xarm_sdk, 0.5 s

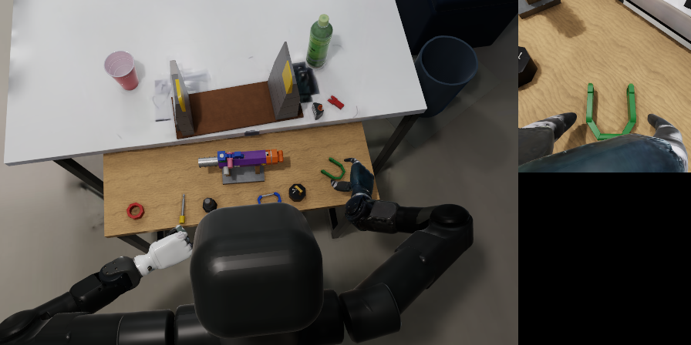R 406 -283 -19, 48 57 -67, 77 -63 2, 70, tips -19 85 159, -24 171 172, -25 101 110, -42 106 103, -57 111 98. L 238 173 43, 54 -28 -80, -7 -96 28, 51, tips 7 87 166, 3 149 183, 26 102 112, 42 102 104, 58 110 101. Camera 7 -12 1219, 32 -2 -95, -11 -99 -1
right.set_servo_cartesian([405.8, -283.5, -19.3, 178.7, -48.1, 51.8])
right.set_gripper_position(789)
right.move_thumb(-19.3, 84.7, 159.3)
right.move_index(-23.9, 170.6, 171.9)
right.move_middle(-24.8, 100.7, 109.6)
right.move_ring(-41.7, 105.6, 103.0)
right.move_little(-57.2, 111.3, 97.9)
left.set_servo_cartesian([238.1, 172.6, 43.2, 160.5, -32.1, 6.5])
left.set_gripper_position(579)
left.move_thumb(6.7, 87.4, 166.0)
left.move_index(3.3, 148.7, 183.4)
left.move_middle(26.0, 101.9, 112.2)
left.move_ring(42.1, 102.5, 103.6)
left.move_little(57.8, 109.6, 101.0)

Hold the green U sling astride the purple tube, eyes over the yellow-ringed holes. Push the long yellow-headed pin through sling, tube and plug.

right.set_servo_cartesian([406.0, -283.5, -19.1, 178.5, -48.1, 52.0])
right.set_gripper_position(850)
right.move_thumb(-19.3, 85.2, 159.2)
left.set_servo_cartesian([299.4, 203.2, -14.0, 185.8, -40.2, -11.0])
left.set_gripper_position(645)
left.move_thumb(6.7, 87.9, 165.9)
left.move_index(3.3, 148.2, 183.4)
